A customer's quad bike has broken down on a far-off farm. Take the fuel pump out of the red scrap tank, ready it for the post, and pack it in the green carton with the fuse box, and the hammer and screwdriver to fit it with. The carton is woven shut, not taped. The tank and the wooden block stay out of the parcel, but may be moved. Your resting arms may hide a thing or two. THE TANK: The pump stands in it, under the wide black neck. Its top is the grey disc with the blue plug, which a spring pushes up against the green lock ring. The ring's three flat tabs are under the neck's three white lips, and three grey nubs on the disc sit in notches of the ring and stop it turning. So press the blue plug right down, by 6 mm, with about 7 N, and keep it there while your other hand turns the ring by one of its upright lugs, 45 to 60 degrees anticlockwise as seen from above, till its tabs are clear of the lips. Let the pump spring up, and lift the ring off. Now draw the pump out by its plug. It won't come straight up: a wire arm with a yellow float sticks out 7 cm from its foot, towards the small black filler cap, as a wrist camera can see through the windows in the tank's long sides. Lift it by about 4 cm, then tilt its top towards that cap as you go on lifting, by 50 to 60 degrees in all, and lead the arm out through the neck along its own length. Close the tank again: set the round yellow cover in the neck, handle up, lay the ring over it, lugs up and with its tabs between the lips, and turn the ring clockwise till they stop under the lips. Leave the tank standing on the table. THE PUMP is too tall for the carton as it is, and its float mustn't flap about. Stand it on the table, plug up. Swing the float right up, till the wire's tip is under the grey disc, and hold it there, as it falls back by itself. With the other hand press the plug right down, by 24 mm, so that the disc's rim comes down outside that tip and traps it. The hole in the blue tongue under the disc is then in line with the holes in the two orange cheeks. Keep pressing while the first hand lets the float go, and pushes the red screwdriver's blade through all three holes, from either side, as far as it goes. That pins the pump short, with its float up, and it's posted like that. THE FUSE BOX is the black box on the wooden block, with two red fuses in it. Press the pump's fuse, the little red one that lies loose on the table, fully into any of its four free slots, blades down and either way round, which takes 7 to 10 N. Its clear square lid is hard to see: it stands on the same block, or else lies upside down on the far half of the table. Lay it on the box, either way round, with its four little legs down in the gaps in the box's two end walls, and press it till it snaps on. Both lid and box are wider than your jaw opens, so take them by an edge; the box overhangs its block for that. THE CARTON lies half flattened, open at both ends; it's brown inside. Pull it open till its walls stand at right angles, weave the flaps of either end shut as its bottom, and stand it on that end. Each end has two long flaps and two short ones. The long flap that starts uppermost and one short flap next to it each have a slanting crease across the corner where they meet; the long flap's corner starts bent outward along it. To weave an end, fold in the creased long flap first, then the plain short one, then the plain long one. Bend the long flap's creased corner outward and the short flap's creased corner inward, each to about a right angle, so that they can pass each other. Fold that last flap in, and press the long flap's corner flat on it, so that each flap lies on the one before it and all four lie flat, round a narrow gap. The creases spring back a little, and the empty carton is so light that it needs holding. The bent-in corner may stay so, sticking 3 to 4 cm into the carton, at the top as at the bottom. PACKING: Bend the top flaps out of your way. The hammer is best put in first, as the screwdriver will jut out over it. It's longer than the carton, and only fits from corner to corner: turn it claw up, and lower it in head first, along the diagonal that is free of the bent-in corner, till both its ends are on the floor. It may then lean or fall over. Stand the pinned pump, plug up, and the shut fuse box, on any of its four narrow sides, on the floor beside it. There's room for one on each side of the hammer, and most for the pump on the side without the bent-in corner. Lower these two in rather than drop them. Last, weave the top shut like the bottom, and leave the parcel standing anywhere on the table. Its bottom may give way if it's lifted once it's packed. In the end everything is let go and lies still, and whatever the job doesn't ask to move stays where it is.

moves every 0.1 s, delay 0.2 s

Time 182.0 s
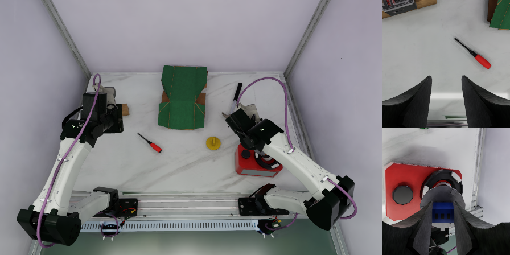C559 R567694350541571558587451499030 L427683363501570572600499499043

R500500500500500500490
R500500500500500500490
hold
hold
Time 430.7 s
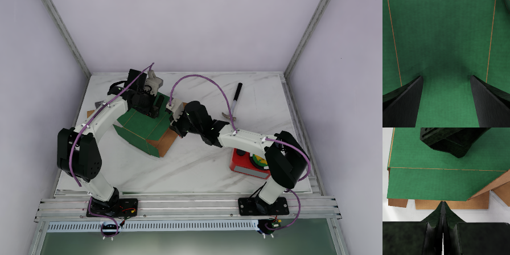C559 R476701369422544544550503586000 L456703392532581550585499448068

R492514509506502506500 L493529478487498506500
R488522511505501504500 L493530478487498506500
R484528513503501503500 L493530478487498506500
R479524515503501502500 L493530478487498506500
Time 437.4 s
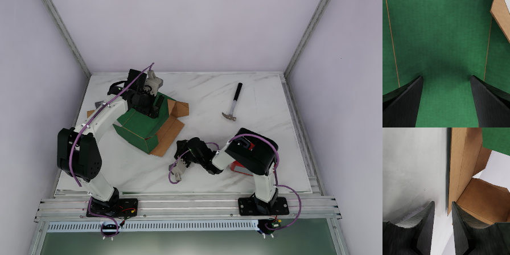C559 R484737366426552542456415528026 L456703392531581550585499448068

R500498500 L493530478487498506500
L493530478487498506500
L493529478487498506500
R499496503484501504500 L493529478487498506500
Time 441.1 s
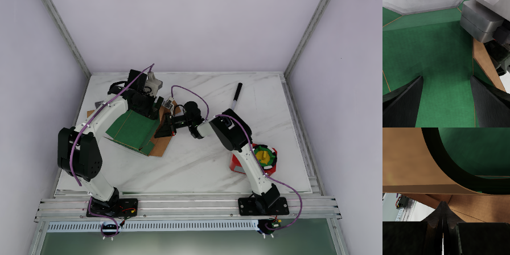C559 R459722370403501476484571568000 L455704390529584546586499449068

R508498482 L499523487492499503500
R505496481 L499522487492499503500
R498493481 L499522487493499503500
R492490481 L499522487493499503500
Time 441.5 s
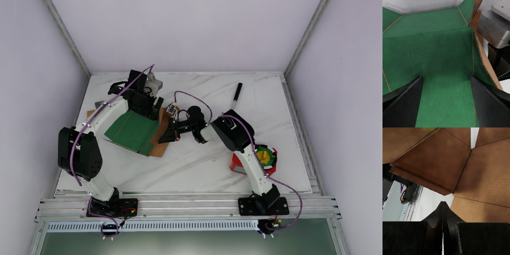C559 R463725364403503476486575565000 L455705390529584546586498449068

R489489482502502502500 L499522487493499503500
R490490482502503502500 L499522487493499503500
R492491485501504502500 L499522487493499503500
R492491489501504502500 L499522487493499503500
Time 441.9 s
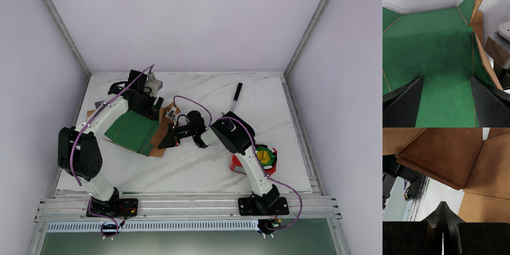C559 R463724357403503474485575565000 L455705390529584546586498449068

R506492502501504501500 L499522487493499503500
R520492514501504501500 L499521487493499503500
R532493522501504501500 L499522487493499503500
R538493528501503502500 L499522487493499503500
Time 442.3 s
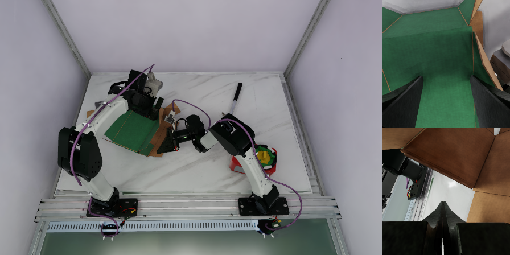C559 R463724352404503474485575565000 L455705390529584546586498449068

R528494519 L499522487493499503500
R514495507 L499522487493499503500
R503495497 L499522487493499503500
R499496493 L499522487493499503500
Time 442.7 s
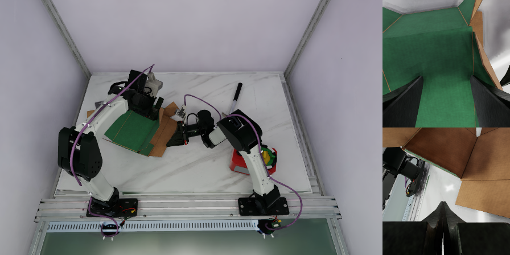C559 R473723361402502480488574566000 L455705390529584546586498449068

R498496495 L499521487493499503500
R498496496 L499521487493499503500
R498496497 L499522487493499503500
R498496497 L499522487493499503500
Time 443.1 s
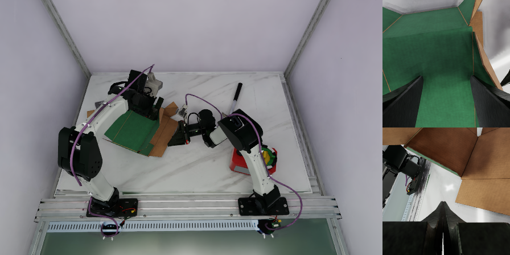C559 R474723361402502478487574566000 L455705390529584546586498449068

R498496497 L499522487493499503500
R498496497 L499522487493499503500
R498496497 L499522487493499503500
R498497497 L499522487493499503500
R498497498 L499522487493499503500
R499498499 L499522487493499503500
L499522487493499503500
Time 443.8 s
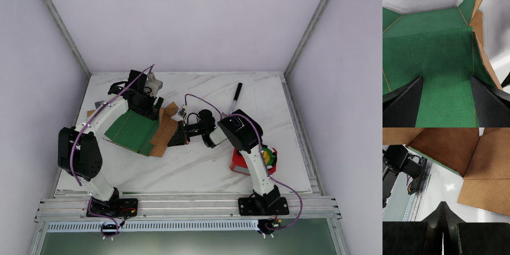C559 R473722360403501477486574566000 L455705390529584546586498449068

L499522487493499503500
R502503502517498496514 L499522487493499503500
R503507504534496493507 L499522487493499503500
R505511506549494490507 L499522487493499503500
R506516506556493489500 L499522487493499503500
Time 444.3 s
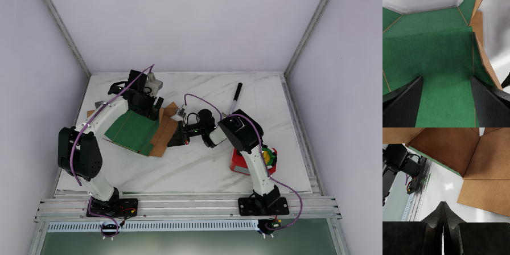C559 R473722360403504477486570570005 L455705390529584546586498449068

R506527509560493486505 L499522487493499503500
R507534511563494484505 L499522487493499503500
R509533513567493483507 L499522487493499503500
R509528515570493483500 L499522487492499503500
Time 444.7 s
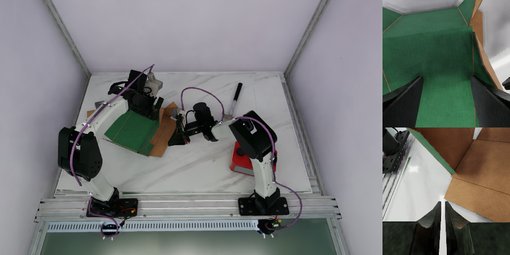C559 R474722360405520477484533593008 L455705390529584546586498449068

R511525517569493483506 L499522487493499503500
R514528516566494483500 L499521487493499503500
R515530518564495482507 L499522487493499503500
R514527520564495483500 L499522487493499503500
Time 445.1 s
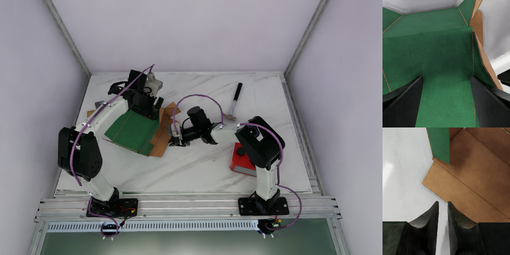C559 R475726361409541490477474594015 L455705390529584546586498449068

R511518524565495485506 L499522487493499503500
R508510526567495488500 L499522487493499503500
R504504528559496491500 L499522487493499503500
R501502527551497493500 L499522487493499503500
